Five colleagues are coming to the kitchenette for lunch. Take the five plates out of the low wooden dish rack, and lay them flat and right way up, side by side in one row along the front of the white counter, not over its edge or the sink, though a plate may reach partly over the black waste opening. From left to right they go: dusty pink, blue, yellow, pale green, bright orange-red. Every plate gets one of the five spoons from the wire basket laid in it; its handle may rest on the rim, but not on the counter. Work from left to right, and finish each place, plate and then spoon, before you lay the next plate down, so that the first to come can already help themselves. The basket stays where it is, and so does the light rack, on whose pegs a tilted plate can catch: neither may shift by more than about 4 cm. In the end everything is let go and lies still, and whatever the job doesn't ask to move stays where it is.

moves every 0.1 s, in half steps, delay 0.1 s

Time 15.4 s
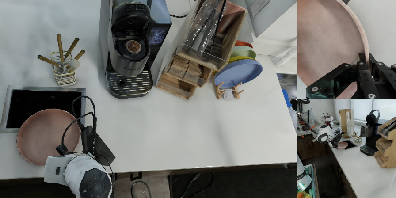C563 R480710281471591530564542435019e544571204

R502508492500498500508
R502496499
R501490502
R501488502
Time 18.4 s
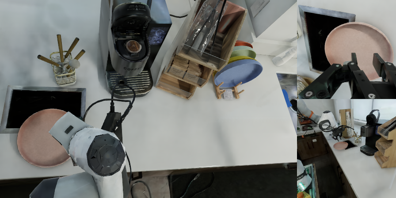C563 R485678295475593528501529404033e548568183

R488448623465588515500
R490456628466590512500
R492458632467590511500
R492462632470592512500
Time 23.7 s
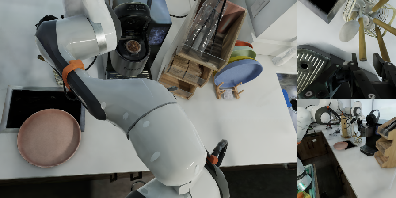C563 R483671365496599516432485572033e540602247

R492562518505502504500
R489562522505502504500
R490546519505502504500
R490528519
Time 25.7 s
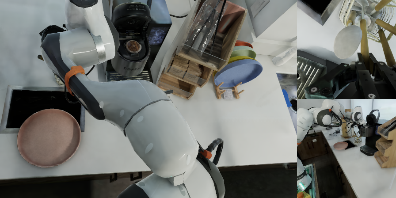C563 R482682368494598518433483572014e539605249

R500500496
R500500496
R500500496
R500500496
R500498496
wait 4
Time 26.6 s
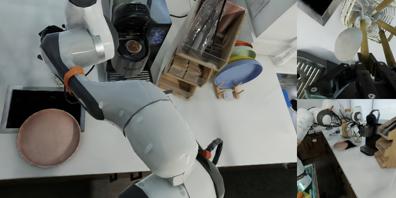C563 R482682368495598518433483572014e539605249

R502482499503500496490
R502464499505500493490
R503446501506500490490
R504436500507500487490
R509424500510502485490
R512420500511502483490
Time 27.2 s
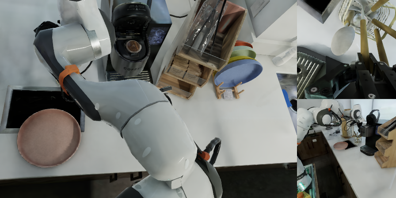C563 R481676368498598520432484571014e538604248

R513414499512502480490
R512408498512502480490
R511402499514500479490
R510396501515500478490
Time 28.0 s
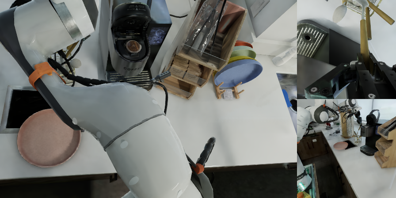C563 R482647367515594531430488571014e532601243

R525448463502530545490
R523480455498526542490
R520510425496532555490
R510540394493538563490
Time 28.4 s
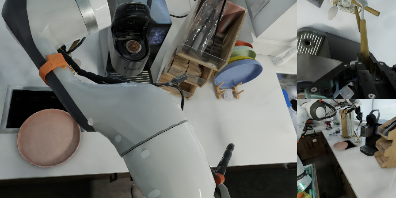C563 R484637365501595532446474580014e538592238

R511544398494532551490
R522570365488536552490
R518606337481542556490
R517614322476550565490
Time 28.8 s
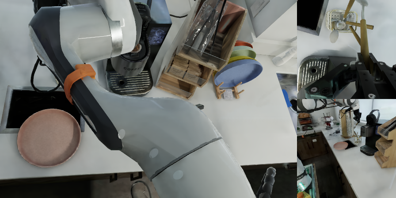C563 R481639357479593530466464587014e546582227

R527630300470558562490
R537644288465564558490
R539650285463568550490
R540642291464570543490
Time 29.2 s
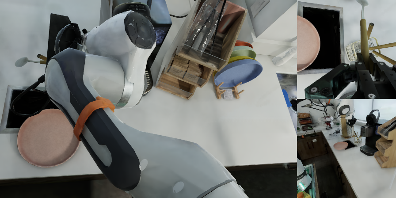C563 R476652334453585524502474597014e550573211

R542618306466574534490
R539600317468576529490
R536594325467582523490
R532594330467586518490
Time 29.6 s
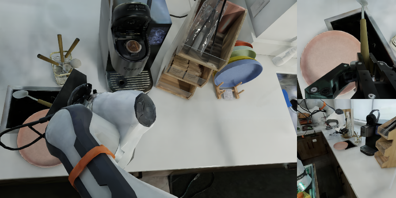C563 R475674303442579523541504591014e550568195

R535602347468586513490
R536606366473584508490
R542576413483560502490
R542572452490544499490
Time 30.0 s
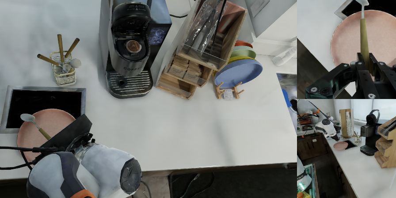C563 R473687282445578529568522570014e549568188

R541574482494534497490
R539582501497524495490
R533588510498516492490
R530566518500510491490
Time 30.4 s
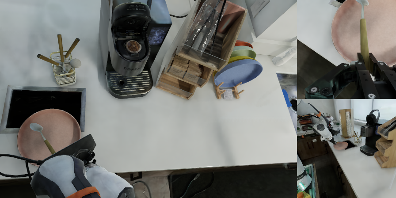C563 R474696275447578534576527558014e547568191

R529546520500508491490
R530526518500508488490
R529512511501506490490
R529508507501506490514
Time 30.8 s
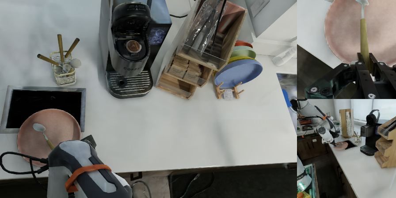C563 R474702277447578534577528557014e545570199

R531508503501506490513
R529508503501506493513
R519506501500504496505
R512504500
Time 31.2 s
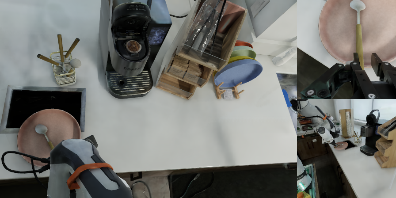C563 R477703278451579536579525555027e545570200

R504502500
hold
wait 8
R505482502
R509462504
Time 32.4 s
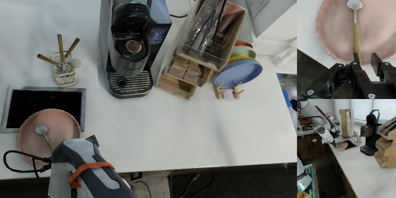C563 R478703278451580536580524555027e545570199

R515436507501502502500
R521412505502506504500
R551394513504522511500
R578384521505536518500
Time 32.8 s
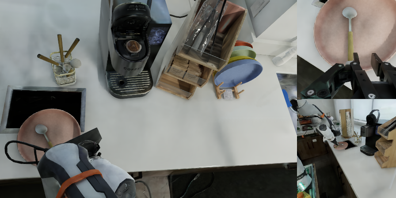C563 R480697283453580537582524553027e546569195

R616392537505546522505
R641402548505548525505
R655418554505546527500
R660430558504544528500
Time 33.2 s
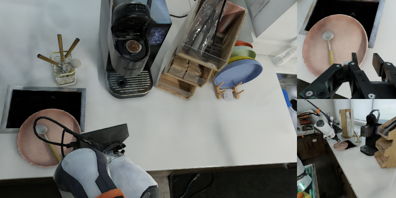C563 R500681293458575552591530529032e552567180

R659440561504542528491
R654444561504540528491
R653450562505538525493
R653452562506538524500
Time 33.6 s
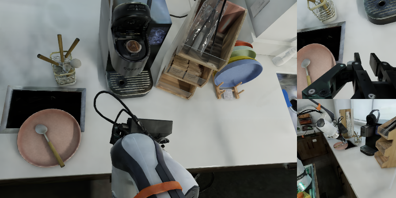C563 R526674304465569563592539508023e556567176

R650452566506536524500
R650450573509536525500
R651452577509536525500
R654458582508534523500
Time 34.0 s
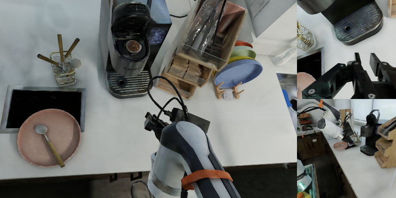C563 R549668312473565571588546492023e557567176

R655464586508534523500
R656470590505534522500
R657474592505534522500
R658476593507534521500
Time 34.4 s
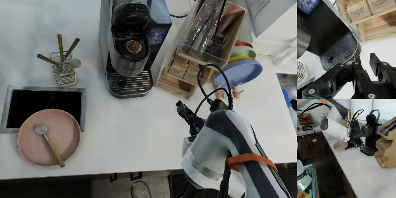C563 R577662324484559579579556475023e560567184

R660478597506532519500
R663480598506532519500
R663482602507534521500
R664484604509532520500
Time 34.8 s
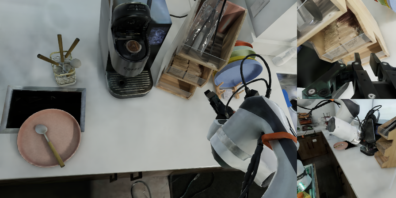C563 R602657335495555583568563463023e564568196

R663488609508532519500
R663492614508532519500
R649502619508532519500
R636512624507530517500
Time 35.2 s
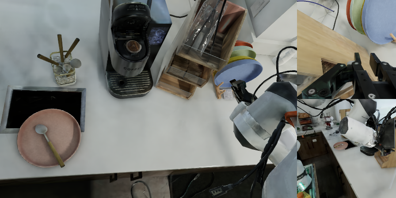C563 R624655346504552585556569455023e568572208

R602522615506524515500
R573530608506520511500
R542524577503514505500
R523512551502508504500
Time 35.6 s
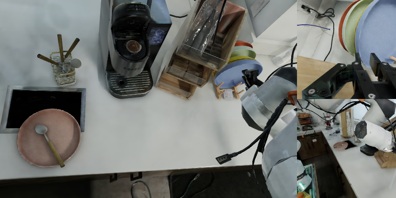C563 R638658360510550586546574451023e574579223

R512500530
R505492518
R503490510
R502492508
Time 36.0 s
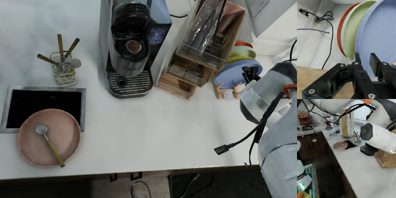C563 R640660364512550586544575451023e575582228

R499496507
R497500504
R497504504
R496504502
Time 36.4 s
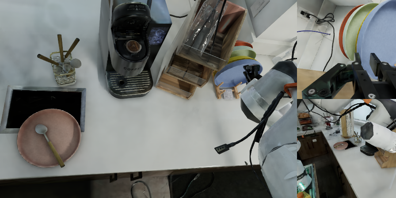C563 R641659365512549586543576451023e575582228

hold
hold
hold
hold
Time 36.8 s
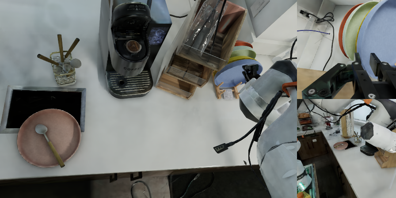C563 R640659365512549586543575451023e575582228

hold
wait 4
R502508517
R506518536
R509526550502498499500
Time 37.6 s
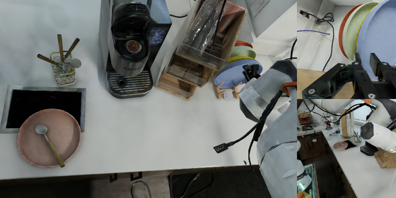C563 R641659366512549586543575451023e575583230

R511532558
R512530555
R511526549
R511520544
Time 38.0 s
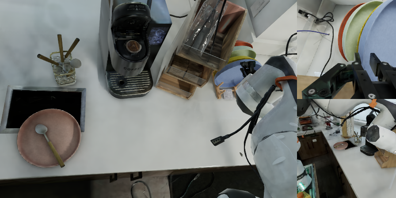C563 R641663372512549586544575451023e576587234

R509516541
R508516539
R507516537
R505514527
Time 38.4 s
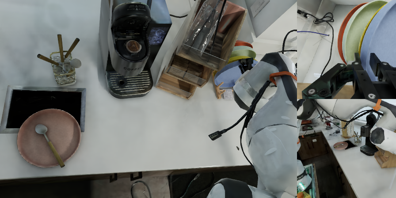C563 R642666378512549586544575451023e577591239

R505510518
R504504511
R504502507
R502500504
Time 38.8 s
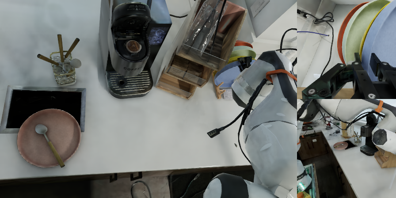C563 R643667380512549586544575451023e578593240

hold
R503502501498500501477
R502502499498500501477
R504502498500500500480
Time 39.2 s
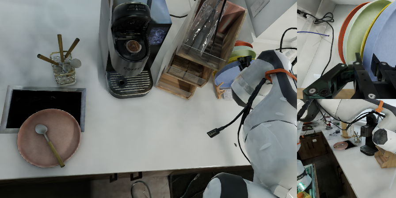C563 R643667380512549586544575451011e578594241

R504500498500500500490
R504500498500500500491
R502500499500500500491
R502500499500500500491
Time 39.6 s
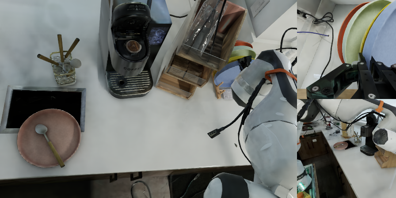C563 R643667380512549586544575451009e578594241

hold
R503498480509498500491
R505494463519498501491
R508490448526498502491
R507488434529498503491
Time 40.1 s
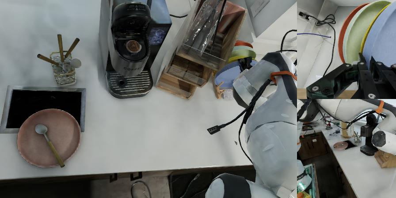C563 R643667380512545588543578454009e579593240

R504486427527498503491
R497484424524498503491
R492472431517498502491
R489458438514498501491
